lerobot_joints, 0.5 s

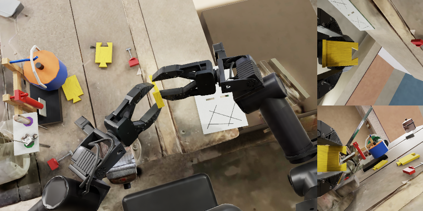R joints -17 -31 13 -99 -174 37 -62, 439 -44 176, 17 95 -27, -54 -14 -83, 58. L joints -19 54 -46 -140 165 -22 17, 412 -28 189, 55 -80 -22, 53 13 84, 75. Camera 206 16 890, 24 -6 -97, -26 -97 0
{"right_j1.pos": -16.8, "right_j2.pos": -31.1, "right_j3.pos": 12.7, "right_j4.pos": -98.8, "right_j5.pos": -173.8, "right_j6.pos": 37.0, "right_j7.pos": -62.1, "right_grip.pos": 56, "left_j1.pos": -19.4, "left_j2.pos": 53.8, "left_j3.pos": -46.0, "left_j4.pos": -140.5, "left_j5.pos": 164.8, "left_j6.pos": -21.8, "left_j7.pos": 16.5, "left_grip.pos": 73}

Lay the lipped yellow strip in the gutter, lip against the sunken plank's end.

{"right_j1.pos": -16.8, "right_j2.pos": -31.0, "right_j3.pos": 12.7, "right_j4.pos": -98.8, "right_j5.pos": -173.8, "right_j6.pos": 37.0, "right_j7.pos": -62.1, "right_grip.pos": 15, "left_j1.pos": -15.8, "left_j2.pos": 60.8, "left_j3.pos": -42.2, "left_j4.pos": -144.3, "left_j5.pos": 168.2, "left_j6.pos": -19.9, "left_j7.pos": 13.6, "left_grip.pos": 75}
